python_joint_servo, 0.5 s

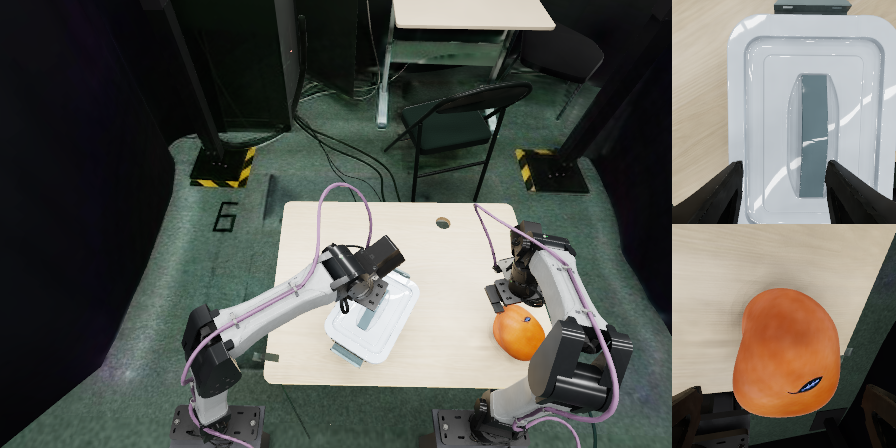R joints -13 92 73 -73 15 -20, 254 -413 149, -10 -25 -96, 15 -96 23, 90. L joints -57 108 105 -67 -9 -24, 260 -33 219, 32 -19 -93, -51 -86 0, 45. Camera -80 29 969, 57 1 -82, 2 -100 0
right.servo_j([-0.224, 1.613, 1.274, -1.282, 0.268, -0.348])
right.gripper.move(0.090)
left.servo_j([-0.988, 1.881, 1.826, -1.170, -0.164, -0.422])
left.gripper.move(0.045)

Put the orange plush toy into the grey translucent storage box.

right.servo_j([-0.224, 1.638, 1.267, -1.288, 0.287, -0.356])
left.servo_j([-1.016, 1.949, 1.906, -1.209, -0.168, -0.437])
left.gripper.move(0.044)
